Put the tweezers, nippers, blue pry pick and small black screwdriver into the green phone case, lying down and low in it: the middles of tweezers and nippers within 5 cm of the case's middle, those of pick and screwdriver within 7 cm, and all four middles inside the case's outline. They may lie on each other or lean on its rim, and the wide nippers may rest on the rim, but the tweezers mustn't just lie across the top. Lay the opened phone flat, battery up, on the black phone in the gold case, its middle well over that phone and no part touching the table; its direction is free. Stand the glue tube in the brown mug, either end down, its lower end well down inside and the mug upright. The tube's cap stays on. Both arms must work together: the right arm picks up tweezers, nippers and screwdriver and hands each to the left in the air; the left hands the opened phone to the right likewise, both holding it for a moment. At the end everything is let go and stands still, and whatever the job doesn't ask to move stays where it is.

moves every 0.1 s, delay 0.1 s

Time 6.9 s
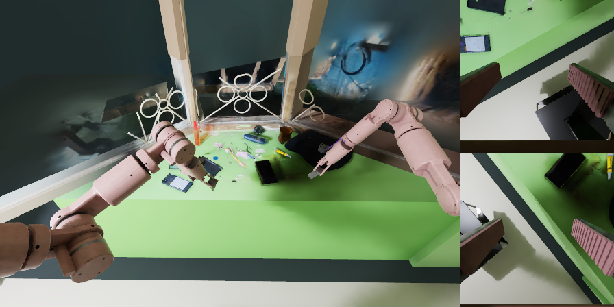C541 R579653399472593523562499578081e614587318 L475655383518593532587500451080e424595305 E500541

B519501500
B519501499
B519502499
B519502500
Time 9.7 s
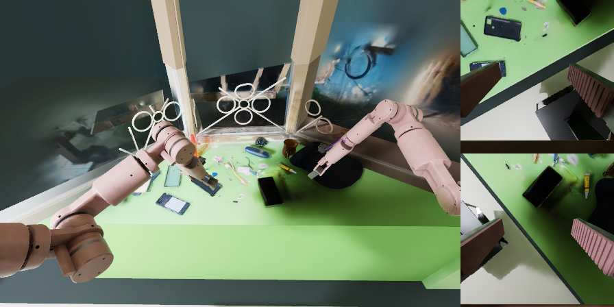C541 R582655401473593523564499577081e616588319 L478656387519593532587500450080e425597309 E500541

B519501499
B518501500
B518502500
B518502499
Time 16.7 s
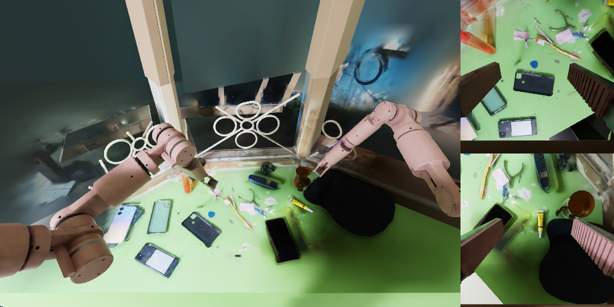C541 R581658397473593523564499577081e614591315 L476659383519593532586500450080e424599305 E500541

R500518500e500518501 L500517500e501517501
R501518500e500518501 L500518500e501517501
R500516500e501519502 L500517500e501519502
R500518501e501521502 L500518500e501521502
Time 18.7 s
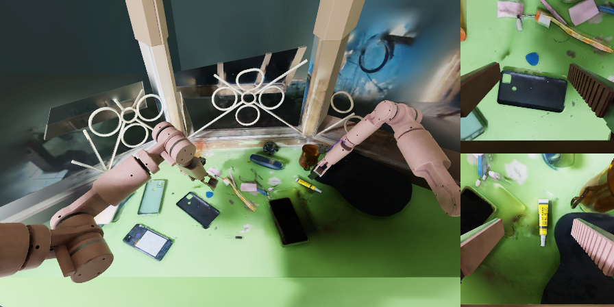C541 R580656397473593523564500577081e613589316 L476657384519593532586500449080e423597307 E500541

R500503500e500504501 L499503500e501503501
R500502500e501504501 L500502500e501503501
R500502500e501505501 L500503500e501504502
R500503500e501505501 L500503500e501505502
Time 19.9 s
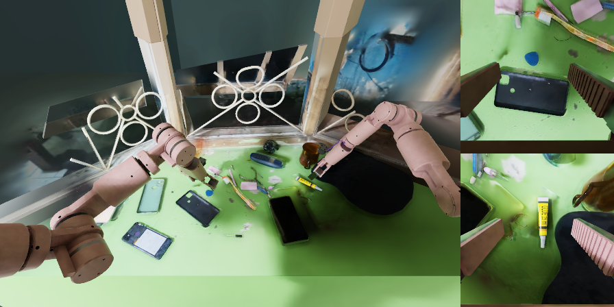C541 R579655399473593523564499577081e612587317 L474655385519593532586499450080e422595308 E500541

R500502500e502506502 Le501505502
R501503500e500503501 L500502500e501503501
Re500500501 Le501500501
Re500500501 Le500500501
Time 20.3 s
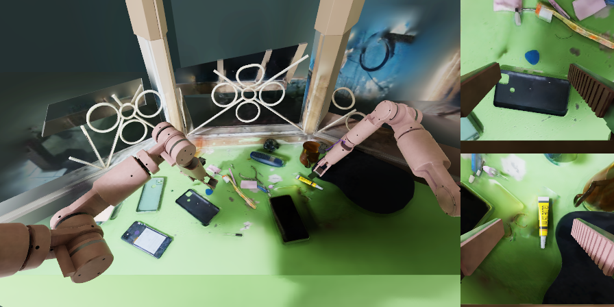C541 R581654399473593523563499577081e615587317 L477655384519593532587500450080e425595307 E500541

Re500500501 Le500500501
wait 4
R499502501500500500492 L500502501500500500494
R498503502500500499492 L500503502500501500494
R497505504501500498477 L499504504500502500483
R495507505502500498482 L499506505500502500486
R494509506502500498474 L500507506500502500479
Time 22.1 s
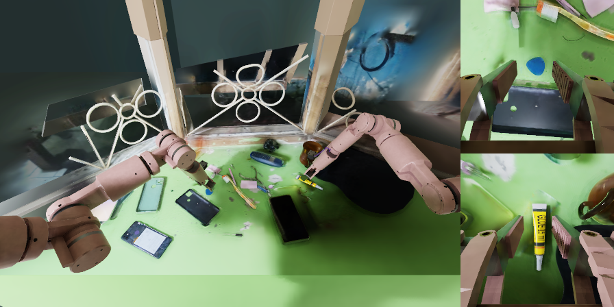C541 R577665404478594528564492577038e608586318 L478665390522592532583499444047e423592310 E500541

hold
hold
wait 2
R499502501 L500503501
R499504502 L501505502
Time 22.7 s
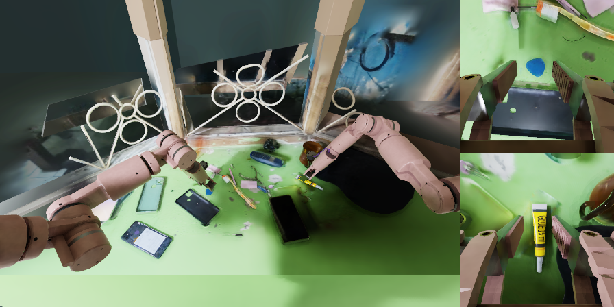C541 R577665405478594528564492577038e608586318 L478665390522592532583499444047e423592310 E500541

R497508502 L502509502
R496510503 L502511503
R497511504500500499500 L502512503
R497511504 L502512503
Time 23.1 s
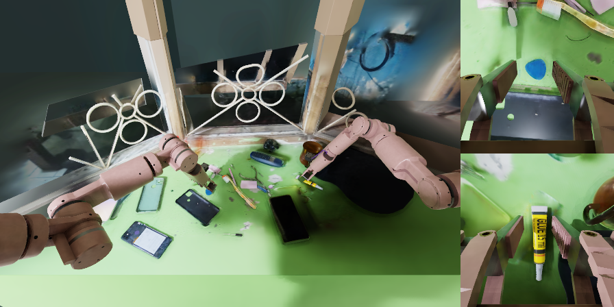C541 R576669406479594528563491577038e605584319 L479669391522592532583499445047e424590311 E500541

R496508502 L502510503
R498505501 L502507502
R499503500 L501504501
R499502500 L500503501
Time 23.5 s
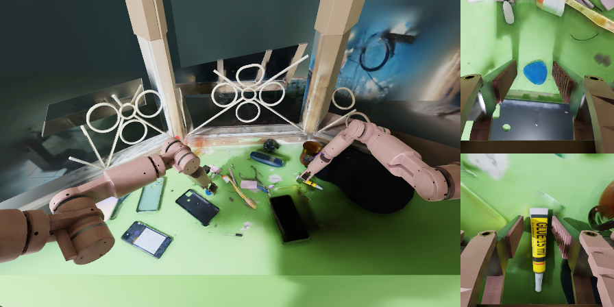C541 R575672407479594528563491577038e602580321 L480673392522592532583499445047e426588312 E500541

R500501501500500500462 L500501501500501501475
R500500500500500500462 L500500500500501501475
R500501500500500500475 L501501500500500500485
R500501500500500500481 L500501499500500500492
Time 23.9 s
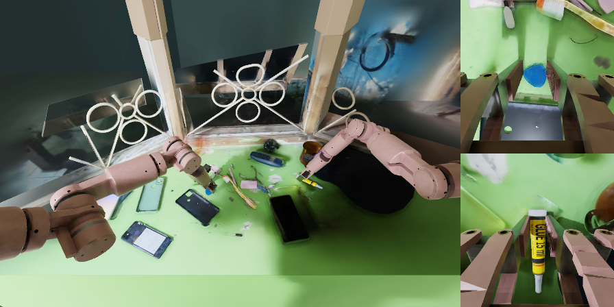C541 R575671408479594529563491577020e602580321 L480672393522592532583500444031e426586312 E500541

R499501499500500500481 L500501499500500500492
R500500501500500500481 L500502499499500500492
hold
hold
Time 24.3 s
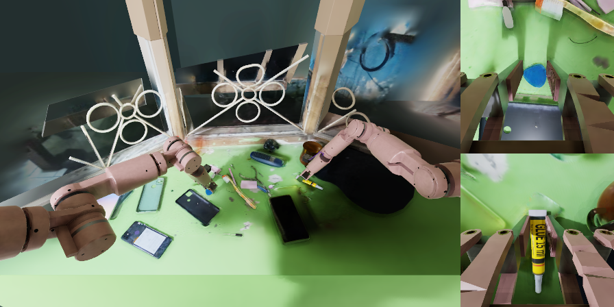C541 R575672408479594528563491577020e602579321 L480672393522592532583500444031e427586312 E500541

hold
hold
hold
hold
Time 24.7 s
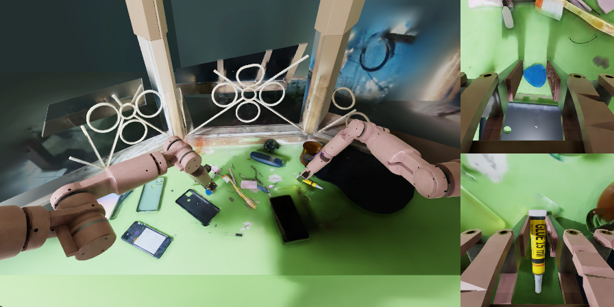C541 R575672408479594528563491577020e602579321 L480672393522592532583500444031e427586313 E500541

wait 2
R501496498 L499498500500500500507
R502492497 L500495500
R505484496 L498487500
R507476494501501500490 L496480500
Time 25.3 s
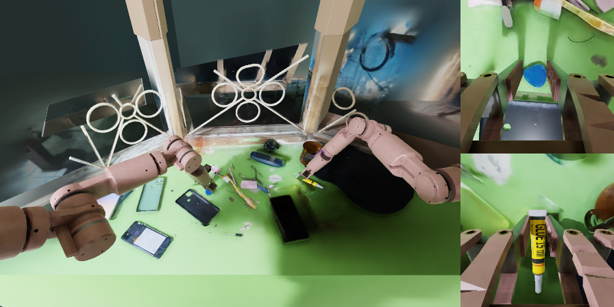C541 R575669407479594528563491577020e603582320 L480672392522592531583499444031e427586312 E500541

R508472499505504502490 L487477500
R508469504509505504490 L479476500
R509467510513508507490 L467482500
R509466516517512510490 L457488500
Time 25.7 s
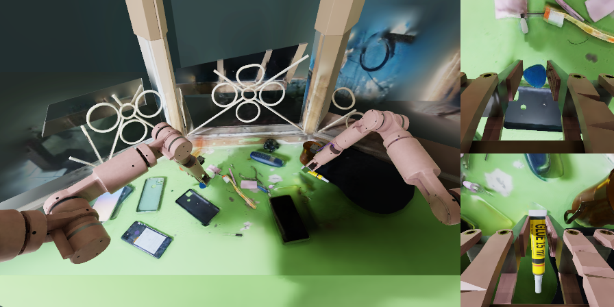C541 R577657406477591536567488573020e612591315 L475661392522593531582499443031e422590312 E500541

R510467518519513510490 L449494499
R509467519519513510490 L445497499
R508471520519514511490 L443498499
R509475521520514511490 L443497499
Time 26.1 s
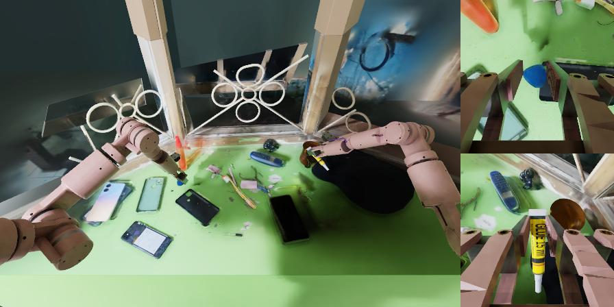C541 R581640415474572564583482554020e620603303 L454657392522592531582500443031e408598310 E500541

R509483522519513511490 L444498499
R510488525518513511490 L445498499
R510491526518514512490 L457503500
R510493527519514512490 L468508502
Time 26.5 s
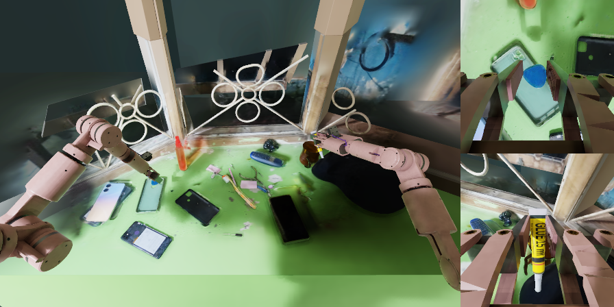C541 R586629428481540590596486526020e615613292 L428656392522592531583499444031e392601308 E500541

R509496524517512510490 L483512504
R507497521515511509490 L494515505
R505498516510508507490 L499512503
R502499510506504504490 L501509502
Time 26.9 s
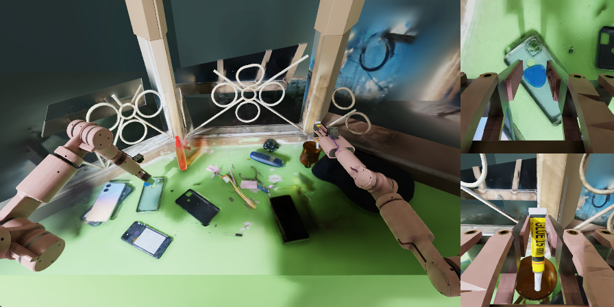C541 R591626438496513599600497505020e609614291 L421660394522592532583500444031e388602307 E500541

R501499505503502501490 L500504501
L499501500
hold
hold
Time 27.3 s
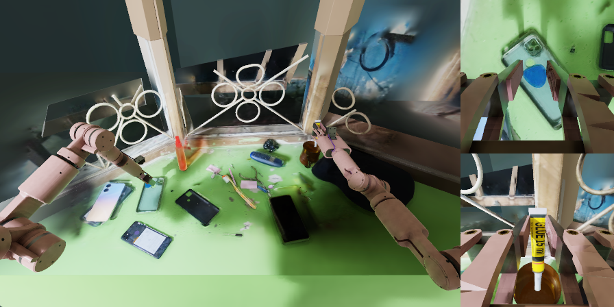C541 R591626440498509600600500502020e608613293 L422662394522592531583499444031e389602307 E500541

hold
R500504500 L500502500
R500507500 L500503500
R500514500 L501505501
R501519500 L501507502
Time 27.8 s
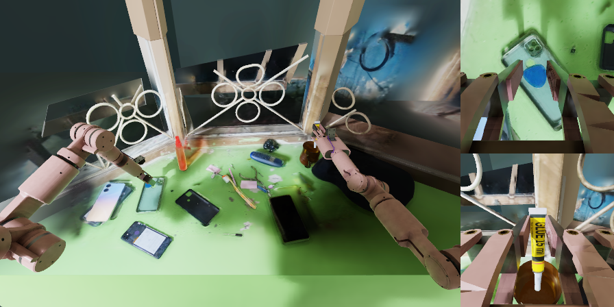C541 R591628440498509600600500502020e609612294 L422663395522592532583499444031e389602307 E500541

R500523500 L501508502
R500525501 L501509503
R500524501 L502509503
R500522500 L502508502
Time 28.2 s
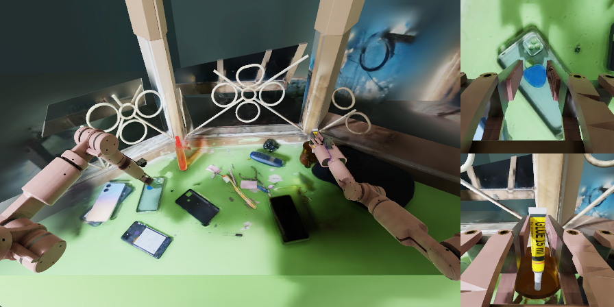C541 R591638440498509600600500502020e611609298 L422667395522592531583499444031e389602307 E500541

R499517500 L501506502
R499513501 L501506502
R500508501 L501505501
R499505500 L500503501
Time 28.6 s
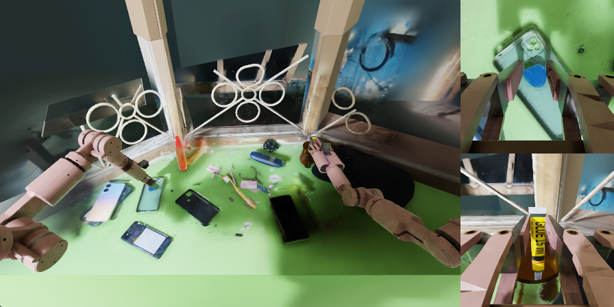C541 R592645440498509600600500502020e609606302 L423670396522592531583499444031e390602307 E500541

R499503500501500501523 L500501501501500500514
R500501500500500501523 L500500500501500500508
R500500500500500500519
hold
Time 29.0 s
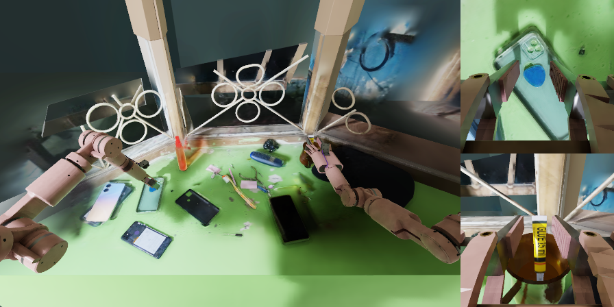C541 R591645441498509600600500502039e608604303 L423670397522592532583500444040e390602307 E500541

hold
hold
hold
hold
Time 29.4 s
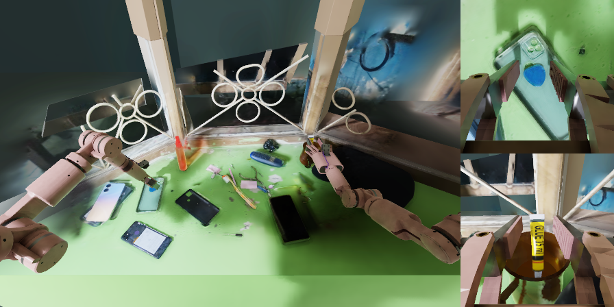C541 R591646440498509600600500502040e609605303 L423670397522592532583500444040e390602307 E500541

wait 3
R500498496 L499497499
R500495492 L499493497
R498492485499500500500 L502487493500502500500
R498489480 L504483490500504499500
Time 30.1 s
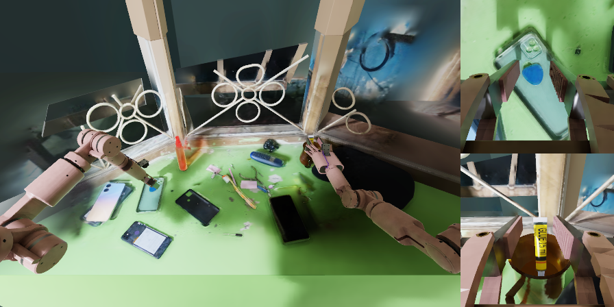C541 R590643438498508600600500502040e610609298 L423667395522592532582500443040e390602307 E500541

R491493476495499500500 L514481484501508499500
R482498474491498499500 L524480479501512499500
R471505474487497500500 L534481475501516498495
R462511476483496500500 L541482473501519497495
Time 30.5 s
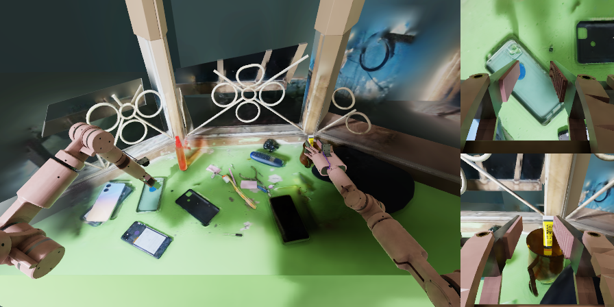C541 R584641428495519598600497505040e602618283 L431658388528591529573499432039e389604306 E500541

R458513476481496499500 L543483472501519497495
R457512477481497499500 L543482472502519497500
R455511478481497499495 L544482472502520497500
R454511478481496499495 L543483472501520498500
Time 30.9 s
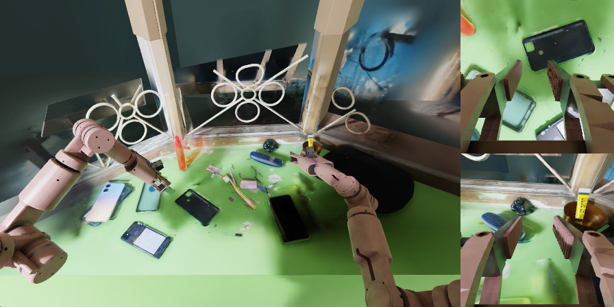C541 R566647418490547588599496513040e570611279 L450651375540589520549498413034e392604306 E500541

R454510479481495499495e473473512 L543482472501519498495
R454510479481495498500e485477515 L543481472502519497495
R461508482484496497500 L539484474502518498500
R464507484486496498500 L535486477501516498500
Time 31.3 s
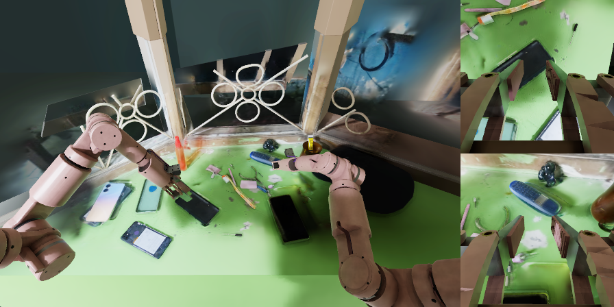C541 R547653408487571569598498520036e557599285 L468643362547588509521499402030e398602308 E500541

R473505488490497499500 L525489484500511498500
R483502493493498499500e508499512 L516493490500507499500
R492501498497499500500e511505508 L508497496501503500500
R502500502
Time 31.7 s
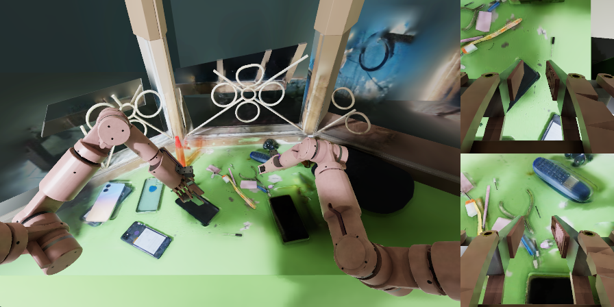C541 R536655402486581557597501524036e555593290 L478639356550586502506499400030e402599310 E500541

hold
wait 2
B500506500
B500510500
B500515500
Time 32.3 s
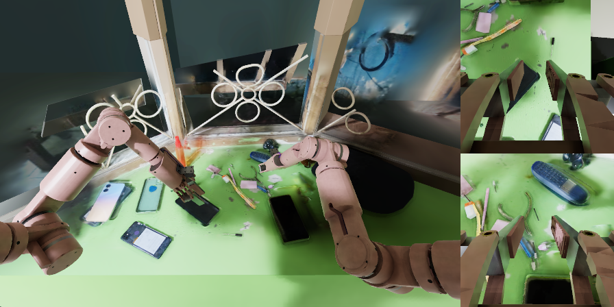C541 R537654403486581558597500524036e556593291 L478639356550587502506500400030e402599310 E500541

B500518500
B500519500
B500519500
B500518500
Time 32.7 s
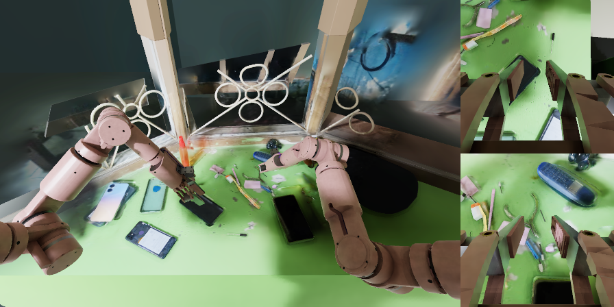C541 R535655407486581558597500523036e554594294 L476639360550587502505500400030e401600314 E500541

B500518500
B500518500
B500518500
B500518500
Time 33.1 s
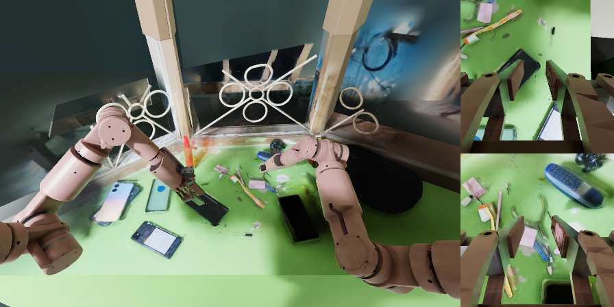C540 R536654407486581558597500524036e555593294 L477639359550587502505500400030e401599314 E500541

B500518500
B500518500
B500519500
B500519500
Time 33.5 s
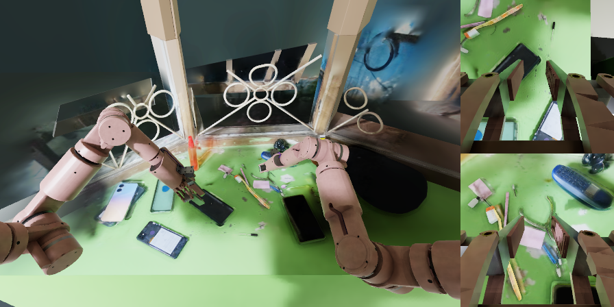C541 R537657404486581558597500524036e556596291 L478642356550587502506500400030e402602311 E500541

B500519500
B500518500
B500518500
B500518500
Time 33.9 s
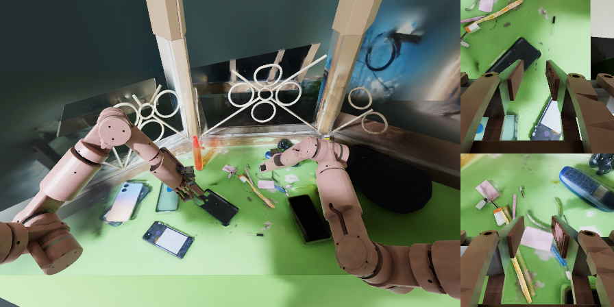C541 R536654405486581558597500524036e555593292 L477639358550587502505500400030e402599312 E500541

B500518500
B500518500
B500518500
B500518500
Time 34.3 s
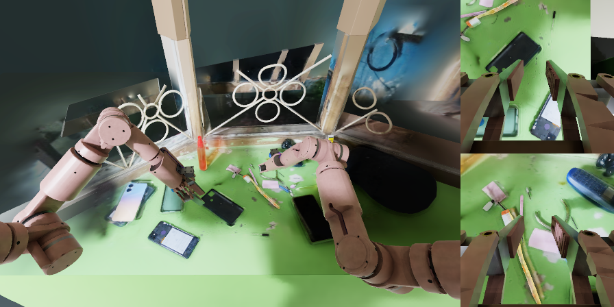C541 R535655404486581557597500525036e555594292 L477640356550587503507500400030e402600310 E500541

B500518500
B500519500
B500514500
B500509500
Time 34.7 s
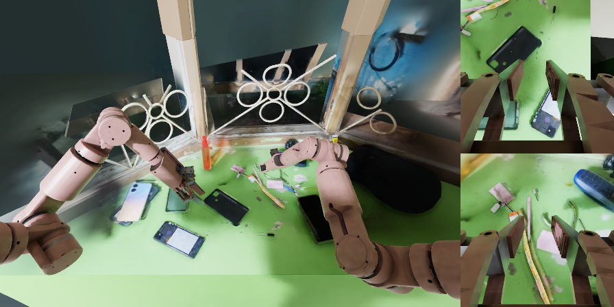C541 R537658403486581558597500524036e556597291 L478643356550587502505500400030e403603310 E500541

hold
hold
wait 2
R499503500500500500495
R497505501500500500495
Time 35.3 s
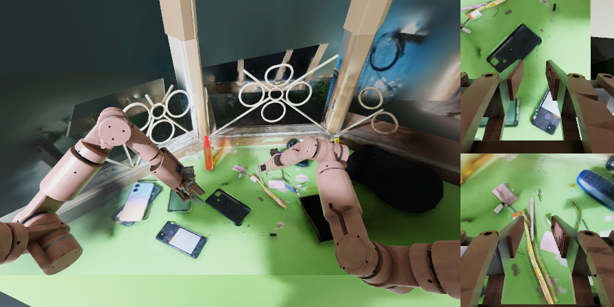C541 R536656402486581558597500524035e556595290 L478640355550587503506500400030e402600309 E500541

R496508503501499500491
R496511504501499500493e513510504
R496514505500499499494e516509508
R497515508
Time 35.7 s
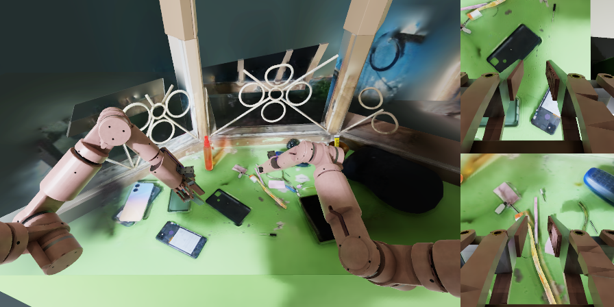C541 R534660403485580558597500525026e559596291 L478640355550587503506500400030e402600309 E500541

R497514507
R498512507
R499508506
R500505504e507503504
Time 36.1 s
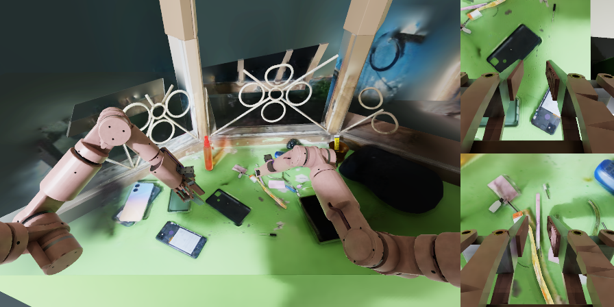C541 R532665406485580557596499526025e562596295 L478640355550587503506500400030e402600309 E500541

R500503502e506504501
hold
hold
hold
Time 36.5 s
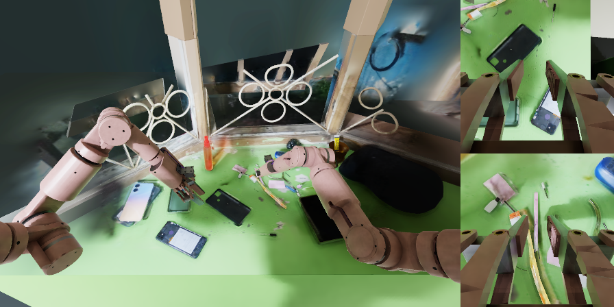C541 R533667407485581557597499526025e564596296 L478640355550587503506500400030e402600309 E500541

R499502502501500501500
R499503504
R499506507
R499510509501500500500
R499509510
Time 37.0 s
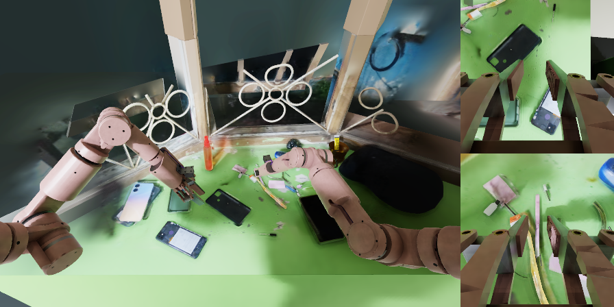C541 R531668409484580559596500526025e565595298 L478640355550587503506500400030e402600309 E500541

R498510509
R499508507
R499506505
R500504503
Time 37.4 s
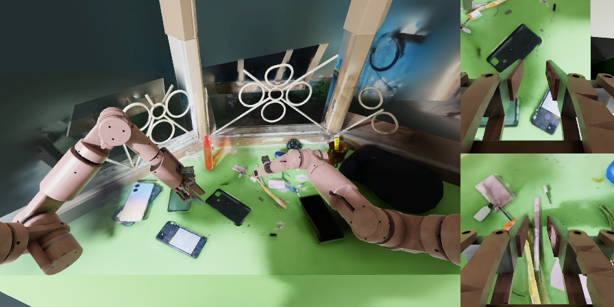C541 R531672412484579559596500526025e567591303 L478640355550587503506500400030e402600309 E500541

R500501502e502501501
R500501501501500500475
R500501500501500500475e500504498
R500501499500500500487
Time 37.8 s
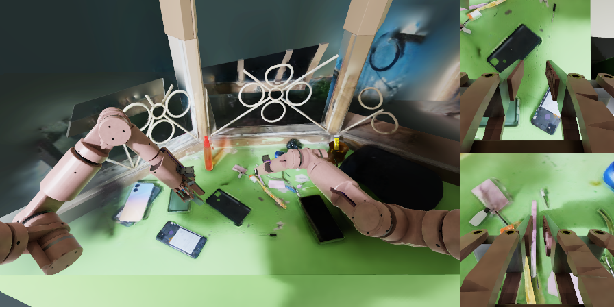C541 R531672414485579560597499526013e568590305 L478640355550587503506500400030e402600309 E500541

hold
hold
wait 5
R500501500500500500518
R500501500500500500518
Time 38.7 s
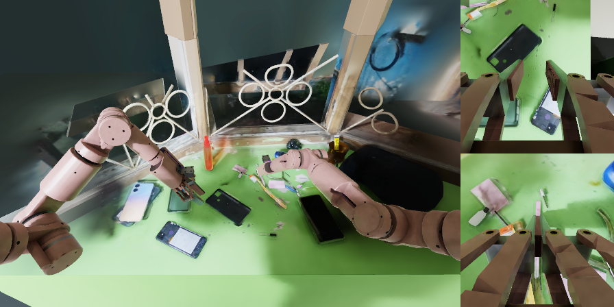C541 R532672414485578560597499526001e568590305 L478640355550587503506500400030e402600309 E500541

R500500500500500500514
hold
hold
hold
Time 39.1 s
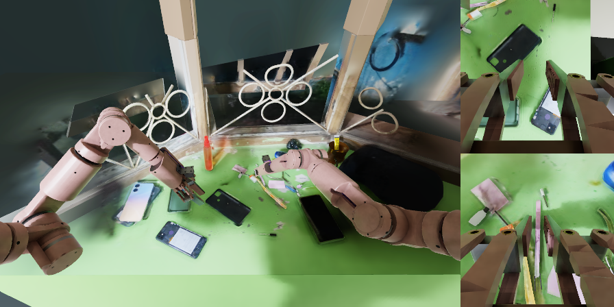C541 R532672414485578560597499526016e568590305 L478640355550587503506500400030e402600309 E500541

hold
R500501500
R500502500
R500502500
R500502499
R500503499
